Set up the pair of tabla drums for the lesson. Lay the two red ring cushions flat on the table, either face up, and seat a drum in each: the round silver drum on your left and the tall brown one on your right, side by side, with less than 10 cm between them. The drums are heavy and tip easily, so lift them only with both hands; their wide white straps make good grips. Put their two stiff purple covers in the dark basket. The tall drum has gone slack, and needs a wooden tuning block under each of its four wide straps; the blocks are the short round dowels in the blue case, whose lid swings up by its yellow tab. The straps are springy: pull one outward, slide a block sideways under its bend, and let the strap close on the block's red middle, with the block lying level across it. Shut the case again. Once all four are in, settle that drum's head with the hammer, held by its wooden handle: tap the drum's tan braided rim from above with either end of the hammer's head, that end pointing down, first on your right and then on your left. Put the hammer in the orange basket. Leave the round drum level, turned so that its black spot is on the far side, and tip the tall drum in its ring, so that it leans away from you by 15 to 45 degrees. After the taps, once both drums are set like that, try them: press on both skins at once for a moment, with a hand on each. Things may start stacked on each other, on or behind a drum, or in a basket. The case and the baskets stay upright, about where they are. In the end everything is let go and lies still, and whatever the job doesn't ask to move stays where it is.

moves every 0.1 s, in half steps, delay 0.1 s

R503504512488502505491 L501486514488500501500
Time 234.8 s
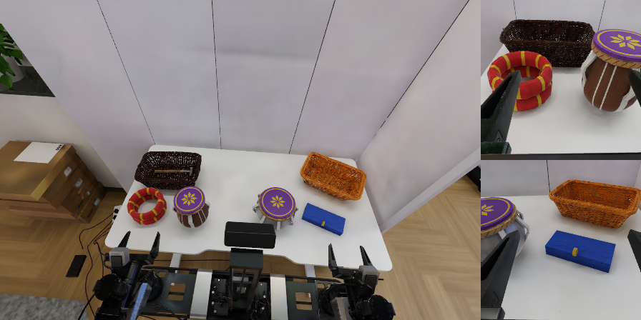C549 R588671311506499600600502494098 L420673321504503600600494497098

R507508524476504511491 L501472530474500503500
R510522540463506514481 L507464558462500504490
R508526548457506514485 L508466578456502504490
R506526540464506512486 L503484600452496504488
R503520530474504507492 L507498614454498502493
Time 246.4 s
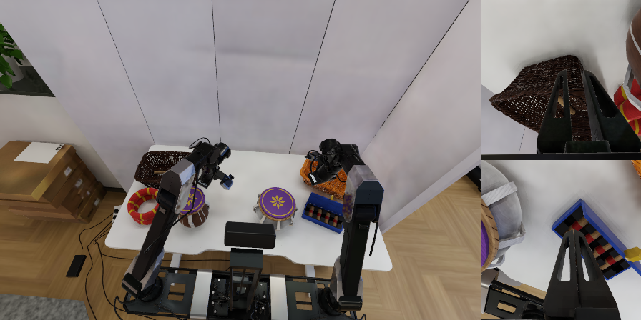C549 R577685380486597517591506540001 L464694388482596522463514408017

R400504501516438503500 L473492519521420483505
R402500494516440505500 L475494517521420481505
R424496491512454505500 L475494515523418481500
R446496490508468504500 L475492515523418483500
R474498495504484502500 L477492513521420481500
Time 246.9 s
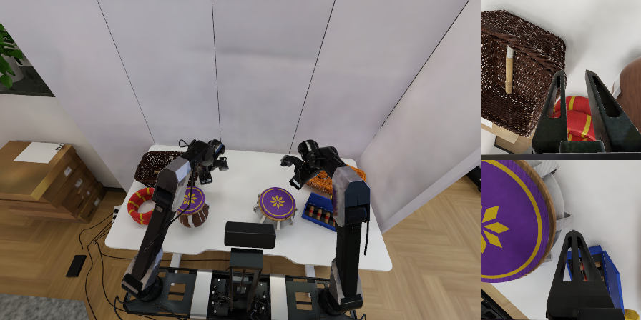C549 R555685379473594519561501579000 L458694392479594525539532414021

R490500498 L479494515521420479500
L477496515521420479500
L477496515521420481500
L479498513521420479500
L479500513521420479500
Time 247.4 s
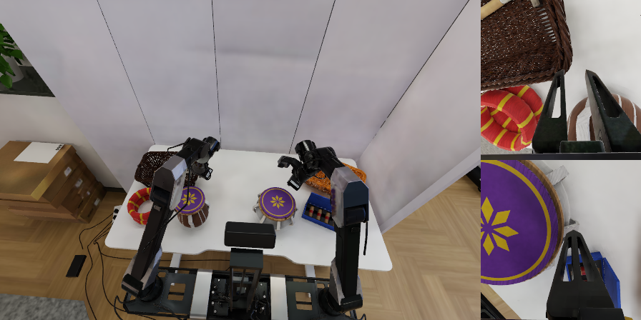C549 R553685379472594519557500582000 L452693395477594526591530473021

L479500513523420479505
L479502513521420477505
L476502511521422477500
L475500513521420477500
L473502515521420477500
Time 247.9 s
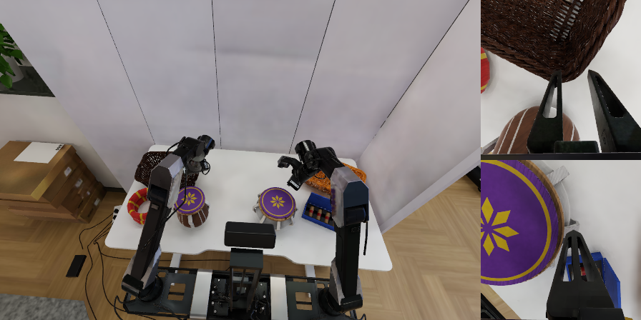C549 R553685379472594519557500582000 L447694398476593527587509548026

L471504517521420475500
L469508521521422475500
L465508522519422475500
L461512524519420473500
L457512530521420471500
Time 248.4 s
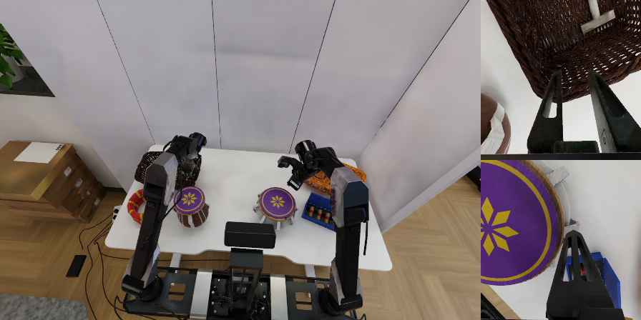C549 R553685379472594519557500582000 L440695402478594527531481593026

L436522549519444471500
L415536564517466473500
L417556560509488486500
L434566549504506496500
L469560531502508500500
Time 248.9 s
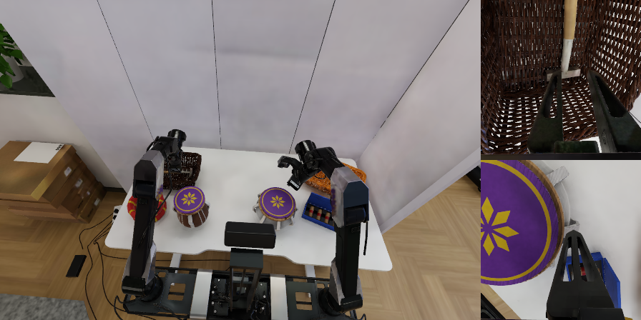C549 R553685379472594519557500582000 L424703415487593534494465594026

L487548519
L496524506
L500506504
hold
hold
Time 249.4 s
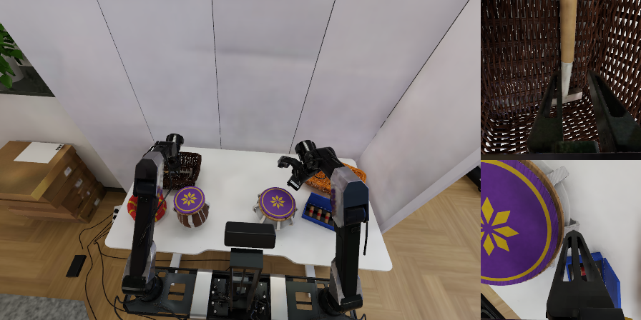C549 R553685379472594519557500582000 L421711419488593534496465594026

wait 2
L498518504
L496538506
L494556506
L492562510
L492546510
L492532508
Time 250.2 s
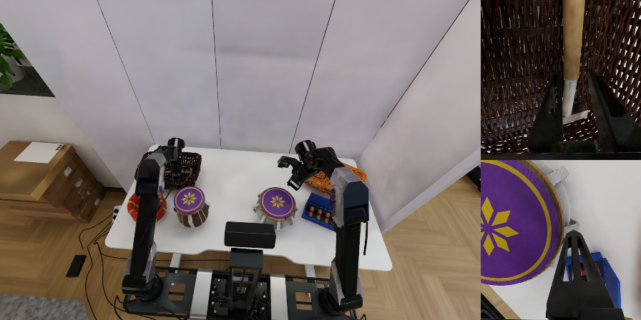C549 R553685379472594519557500582000 L421721421488593534496465594026

L496512506500500498475
L496508502498500498475
L496504500500500500487
L496504500500500500487
L496504500500500500487
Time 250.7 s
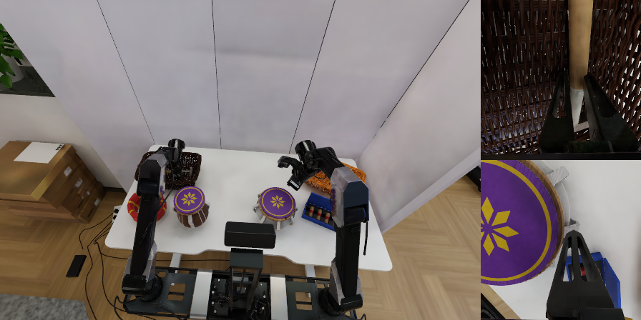C549 R553685379472594519557500582000 L421723422489593534497465594015

L496504500
L496504500
L496504500
L498504500
hold
L498504498
hold
L498482492
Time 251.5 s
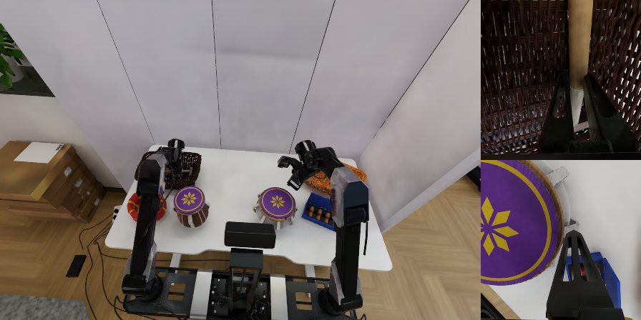C549 R553685379472594519557500582000 L421723422489593535497465594015

L499464484
L499432472
L502404466
L509374468506486502490
L510364461506472504490
